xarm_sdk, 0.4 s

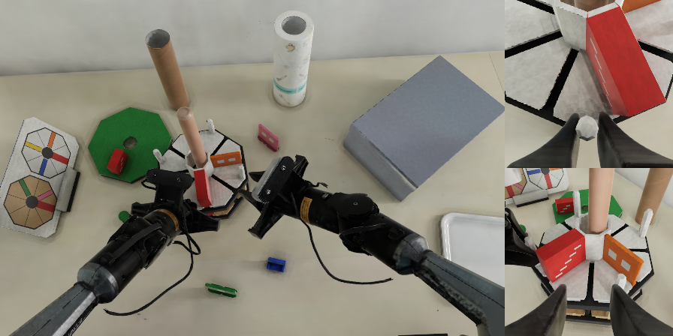R 320 22 191, 48 70 -53, 82 -57 0, 33. L 306 153 121, 48 -15 -86, -25 -97 2, 13. Camera 70 22 865, 39 0 -92, -5 -100 -2
right.set_servo_cartesian([319.8, 22.4, 191.2, 179.7, -58.0, 55.5])
right.set_gripper_position(277)
left.set_servo_cartesian([305.7, 153.4, 120.5, 178.4, -30.5, -14.0])
left.set_gripper_position(108)

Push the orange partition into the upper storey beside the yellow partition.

right.set_servo_cartesian([318.8, 21.7, 190.0, 179.5, -57.6, 55.7])
right.set_gripper_position(279)
left.set_servo_cartesian([299.9, 139.8, 120.8, 179.2, -30.3, -6.6])
left.set_gripper_position(215)
